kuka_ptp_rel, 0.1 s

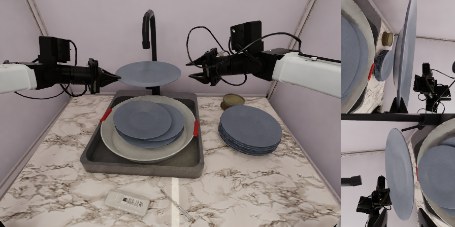R joints 29 107 99 -16 -27 79, 452 -70 311, 51 78 -36, -20 -30 -93, 37. L joints -12 102 82 -7 48 -74, 454 184 275, 44 -85 -29, 20 -22 95, 3. Camera -79 1 563, 77 -1 -64, 0 -100 2

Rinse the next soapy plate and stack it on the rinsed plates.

R: PTP_REL {A1 0.00, A2 0.13, A3 0.05, A4 0.04, A5 0.05, A6 -0.10}
R: GRIP(37.5)
L: PTP_REL {A1 -0.01, A2 0.08, A3 0.00, A4 0.02, A5 -0.05, A6 -0.01}
L: GRIP(0.0)
